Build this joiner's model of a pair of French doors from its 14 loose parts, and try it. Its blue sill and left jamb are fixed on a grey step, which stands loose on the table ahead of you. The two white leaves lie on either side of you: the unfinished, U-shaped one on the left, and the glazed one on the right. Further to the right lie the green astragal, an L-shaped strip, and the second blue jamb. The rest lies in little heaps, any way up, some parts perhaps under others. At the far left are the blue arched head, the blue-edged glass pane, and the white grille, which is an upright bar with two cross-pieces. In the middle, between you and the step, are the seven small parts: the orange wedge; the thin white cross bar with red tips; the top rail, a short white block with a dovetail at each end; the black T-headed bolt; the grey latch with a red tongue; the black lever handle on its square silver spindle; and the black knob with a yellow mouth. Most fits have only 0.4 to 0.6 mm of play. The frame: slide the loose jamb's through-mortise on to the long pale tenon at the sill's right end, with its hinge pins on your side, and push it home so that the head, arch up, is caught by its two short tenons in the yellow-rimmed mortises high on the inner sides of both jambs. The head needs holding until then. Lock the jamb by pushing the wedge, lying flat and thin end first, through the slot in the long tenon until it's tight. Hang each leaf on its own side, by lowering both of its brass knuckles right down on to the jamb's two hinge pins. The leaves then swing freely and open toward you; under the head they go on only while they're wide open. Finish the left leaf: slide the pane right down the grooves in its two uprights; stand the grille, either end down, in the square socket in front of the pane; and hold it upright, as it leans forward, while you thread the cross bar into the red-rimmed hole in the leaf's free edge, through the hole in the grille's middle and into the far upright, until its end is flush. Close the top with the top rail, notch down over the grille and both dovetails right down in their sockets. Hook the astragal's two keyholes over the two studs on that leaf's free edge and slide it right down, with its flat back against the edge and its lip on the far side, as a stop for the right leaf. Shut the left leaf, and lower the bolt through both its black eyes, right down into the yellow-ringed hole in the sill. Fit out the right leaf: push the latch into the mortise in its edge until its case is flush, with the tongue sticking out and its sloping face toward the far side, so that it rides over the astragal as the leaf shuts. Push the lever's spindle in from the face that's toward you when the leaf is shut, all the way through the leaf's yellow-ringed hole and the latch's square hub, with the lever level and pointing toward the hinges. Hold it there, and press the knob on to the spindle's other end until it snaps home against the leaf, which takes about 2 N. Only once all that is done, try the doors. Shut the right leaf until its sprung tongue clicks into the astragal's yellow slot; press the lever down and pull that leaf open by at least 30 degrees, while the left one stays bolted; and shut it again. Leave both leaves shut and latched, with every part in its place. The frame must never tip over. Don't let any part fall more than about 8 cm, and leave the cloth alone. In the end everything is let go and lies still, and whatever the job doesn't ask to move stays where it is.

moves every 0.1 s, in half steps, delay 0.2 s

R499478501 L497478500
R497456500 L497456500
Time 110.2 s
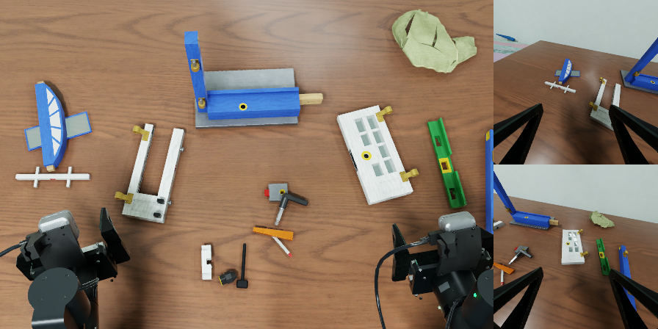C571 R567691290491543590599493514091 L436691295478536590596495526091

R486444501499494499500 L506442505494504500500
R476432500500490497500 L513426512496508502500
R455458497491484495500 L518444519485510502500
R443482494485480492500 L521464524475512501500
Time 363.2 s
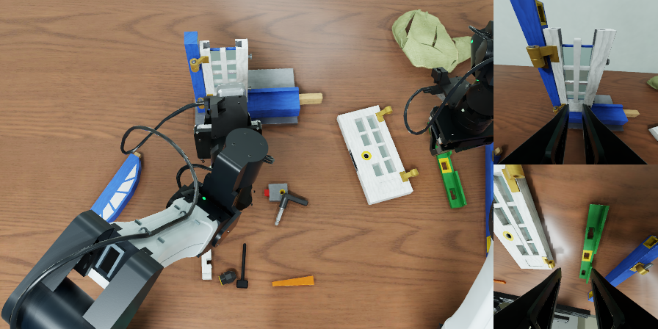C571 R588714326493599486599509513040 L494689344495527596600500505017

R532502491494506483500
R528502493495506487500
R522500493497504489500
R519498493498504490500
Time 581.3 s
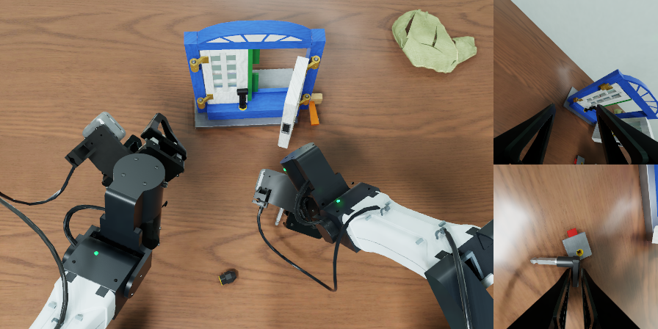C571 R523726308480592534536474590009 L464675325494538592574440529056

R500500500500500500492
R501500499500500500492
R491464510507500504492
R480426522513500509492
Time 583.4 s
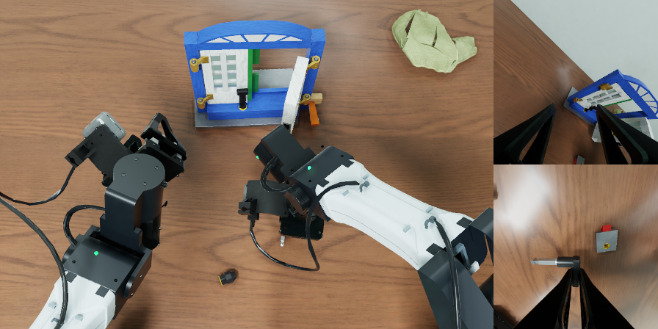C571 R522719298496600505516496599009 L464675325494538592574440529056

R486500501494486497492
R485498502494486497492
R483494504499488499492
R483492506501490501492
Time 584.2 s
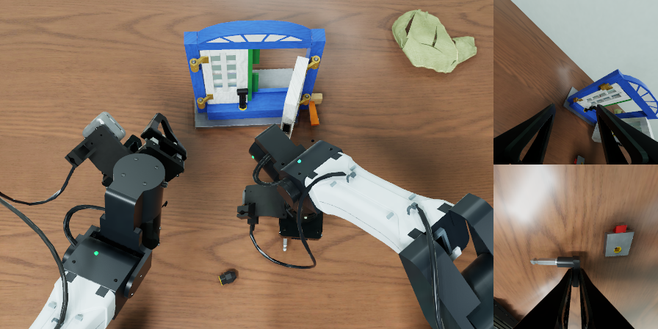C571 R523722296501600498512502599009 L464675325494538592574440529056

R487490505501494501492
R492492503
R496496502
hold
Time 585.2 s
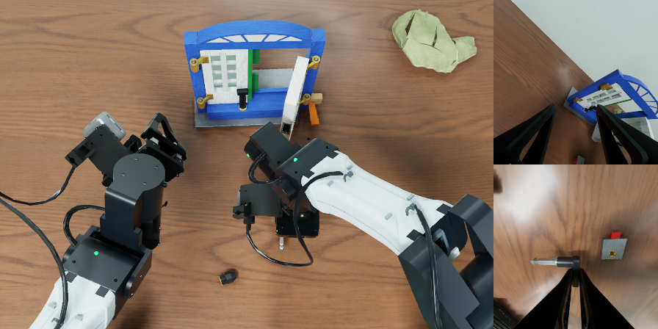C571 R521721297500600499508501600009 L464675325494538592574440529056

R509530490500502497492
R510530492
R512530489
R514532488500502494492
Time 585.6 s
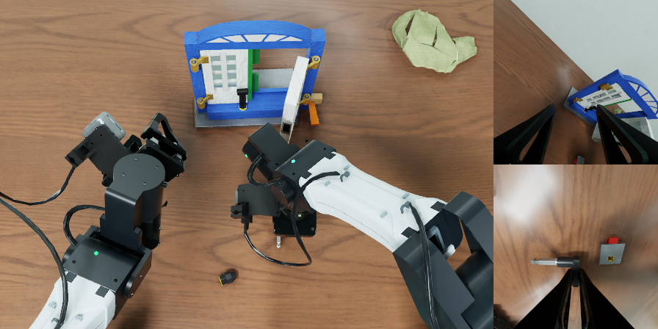C571 R520722298499600501508499600009 L464675325494538592574440529056

R516526485
R519520485498502493492
R518516489500502494492
R517514491
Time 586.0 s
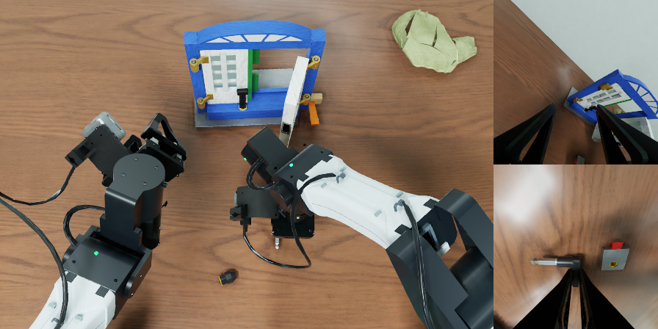C571 R519725298499600501507499600009 L464675325494538592574440529056

R518514489498504496492
R518514489498504496492
R515510492
R507504498
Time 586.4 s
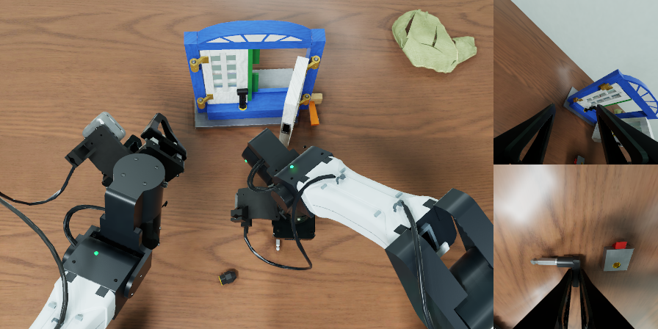C571 R520726297499600500507500600009 L464675325494538592574440529056

R504500501
hold
hold
hold
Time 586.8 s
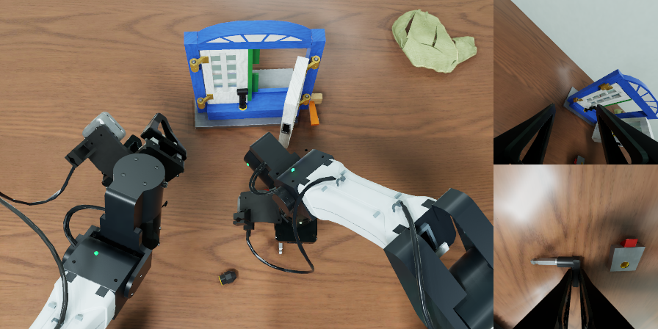C571 R521727296500600500508500600009 L464675325494538592574440529056

hold
R499498501500500500514
R499498501500498500514
R499498501500498500511
hold
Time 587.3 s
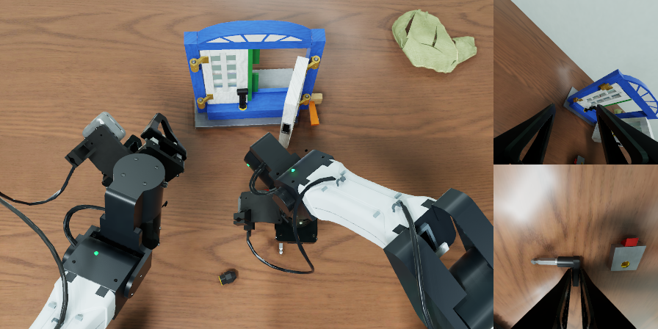C571 R521727296500600500508500600016 L464675325494538592574440529056

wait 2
R495474506503500503500
R491450510504500504500
R492436509504500504500
R488428513507500504500
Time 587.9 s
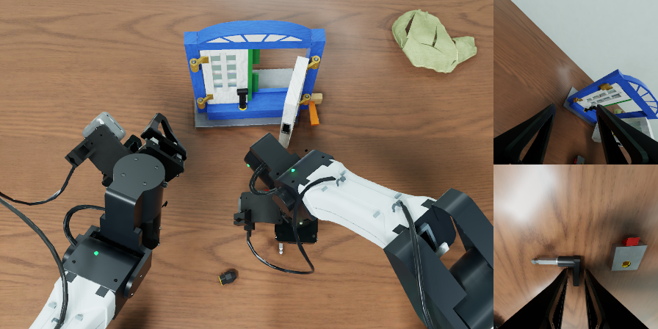C571 R522727295501600499508501600021 L464675325494538592574440529056

R487432515509500505500
R488440516509500505500
R488454516507500507500
R488466516507500507500
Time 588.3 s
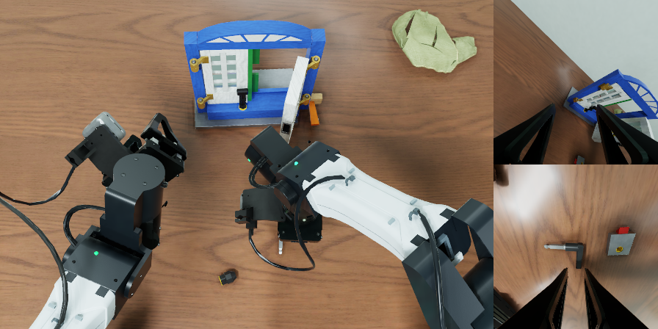C571 R522719295503600498509502600021 L464675325494538592574440529056

R488474513506500505500
R488476513506500505500
R488476513506500505500
R488476513506500505500
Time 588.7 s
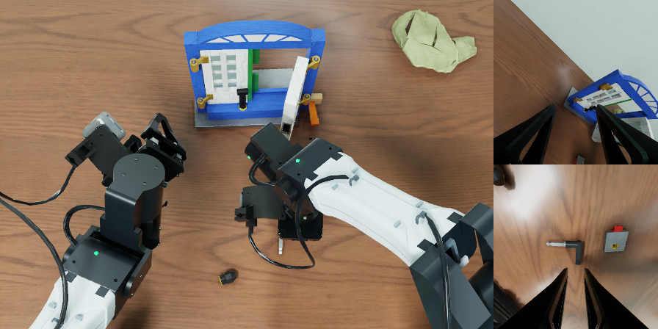C571 R522717295502600498509502600021 L464675325494538592574440529056

R491480510506500505500
R493488507
R497494503
hold
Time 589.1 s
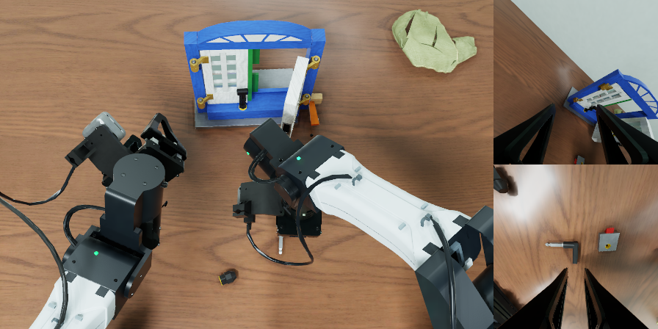C571 R521715296501600500508499600021 L464675325494538592574440529056

hold
hold
R519504482496500507538
R539508465492500515538
R551504449491498522518
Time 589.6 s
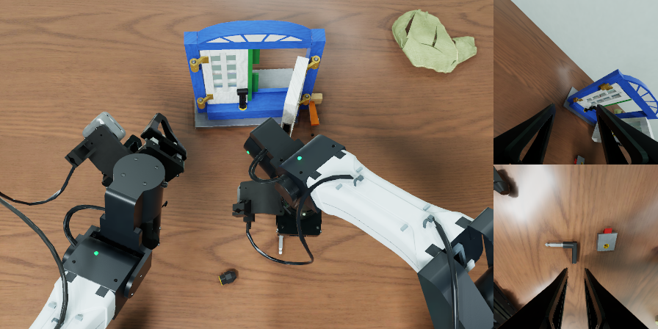C571 R521714297500600501508499600031 L464675325494538592574440529056

R551502441490494529500
R533502449490490532500
R522504458490488534500
R500516494489488533500
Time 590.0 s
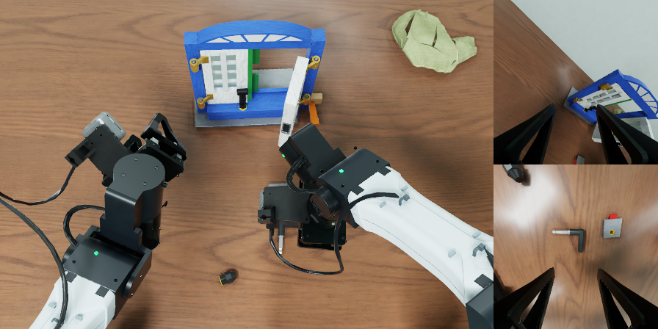C571 R528711292488599502510499600059 L464675325494538592574440529056

R486524525490488532500
R472528542490488529500
R467528548491486527500
R472518534494490522500
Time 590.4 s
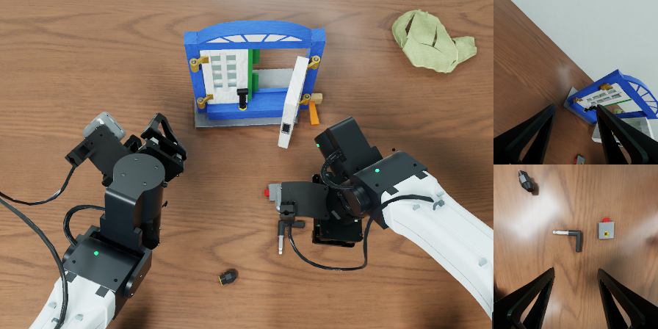C571 R529711295472596502507500600059 L464675325494538592574440529056

R474516528494490522500
R476516527495492520500
R479518529495494517500
R481518524494494516500
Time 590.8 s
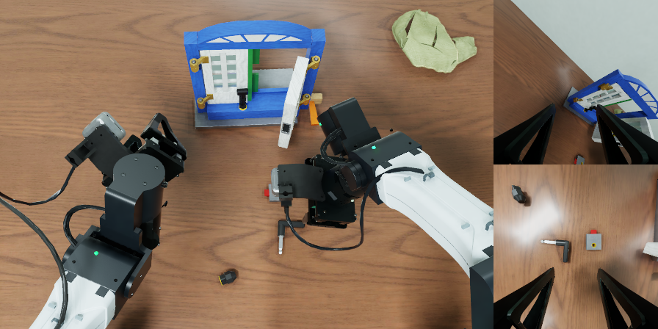C571 R525712302462593501503500600059 L464675325494538592574440529056

R483516519495494514500
R484516518494494513500
R488516513495496512500
R491518510493496510500
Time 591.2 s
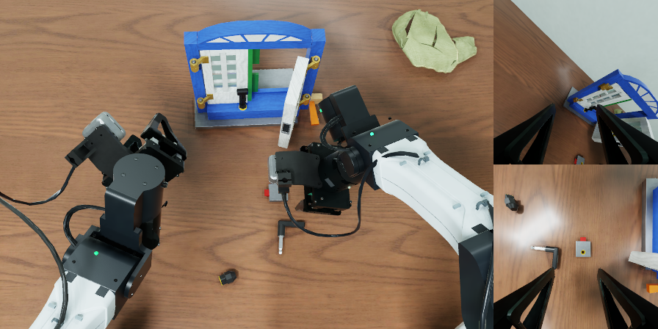C571 R523712307456590501501499600059 L464675325494538592574440529056

R492520509493496507500
R491522510492498509500
R491522510492498509500
R495522506493498507500
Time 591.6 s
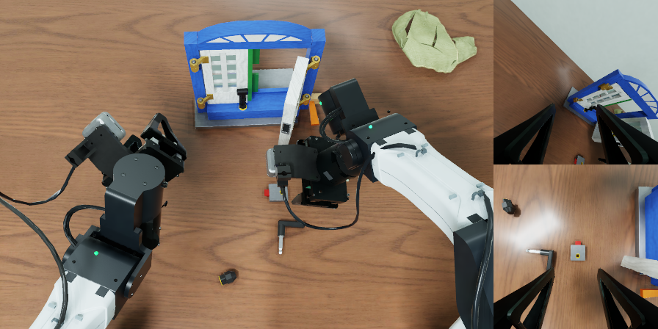C571 R521712310453588501500499600059 L464675325494538592574440529056

R496520502495498506500
R499520499493498505500
R498520496493498505500
R500520497493500505500
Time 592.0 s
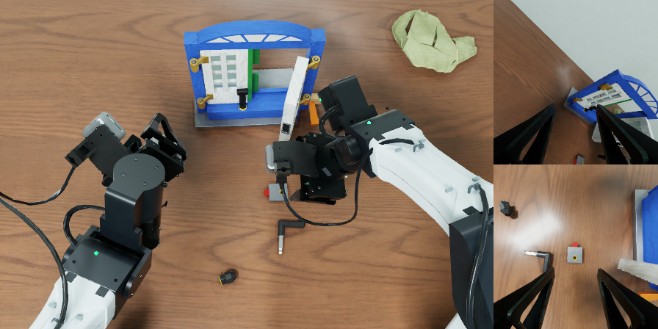C571 R520712311452588501499499600059 L464675325494538592574440529056

R498520496492500503500
R500518494493500502500
R498510496
R500504497
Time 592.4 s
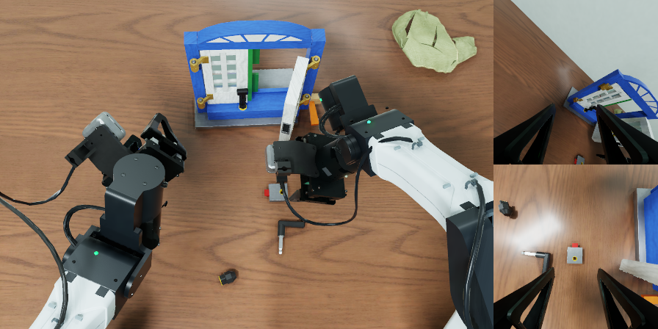C571 R520714311451587499499501600059 L464675325494538592574440529056

hold
hold
hold
hold
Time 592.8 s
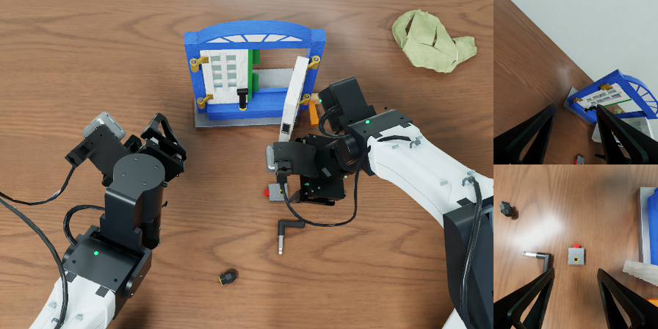C571 R520714311450587498499501600059 L464675325494538592574440529056

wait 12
R501514490497500500500
R502524483494500500500
R503528476491500498500
R496524486494498500500
R490518496
R489512498500498503500
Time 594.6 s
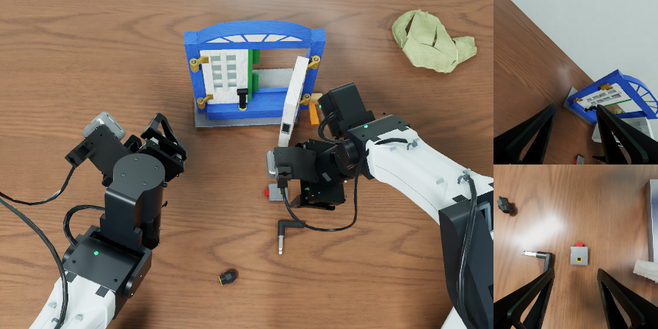C571 R521717310451587497499503600059 L464675325494538592574440529056

R489510498499498504500
R490510499500500506500
R489512498
R490512493
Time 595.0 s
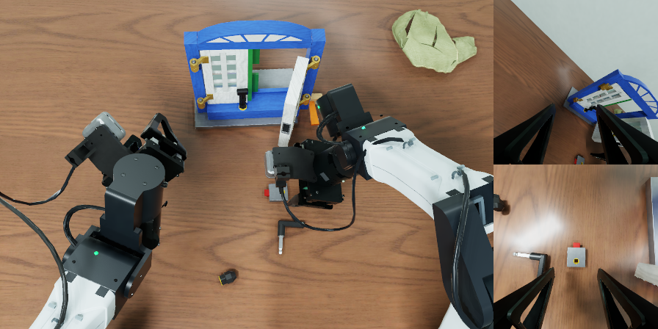C571 R520719311450586499499501600059 L464675325494538592574440529056

R491512492
R492510490
R494506489
R494502489
